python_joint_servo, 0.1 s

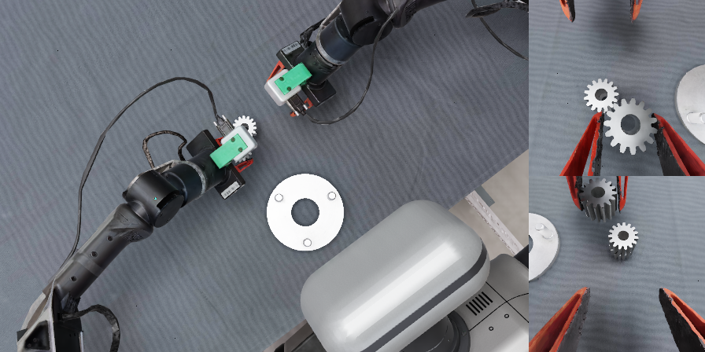R joints 21 137 -69 -3 -45 -27, 410 -96 91, 2 65 -76, 100 -1 1, 58. L joints -19 147 -69 13 47 16, 384 23 81, -2 -63 -77, -100 2 1, 42. Camera 265 63 1344, 5 -4 -100, -62 -79 0
right.servo_j([0.370, 2.389, -1.206, -0.057, -0.782, -0.472])
right.gripper.move(0.058)
left.servo_j([-0.340, 2.570, -1.203, 0.220, 0.821, 0.284])
left.gripper.move(0.042)

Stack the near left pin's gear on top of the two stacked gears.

left.servo_j([-0.349, 2.579, -1.220, 0.202, 0.808, 0.304])
left.gripper.move(0.028)
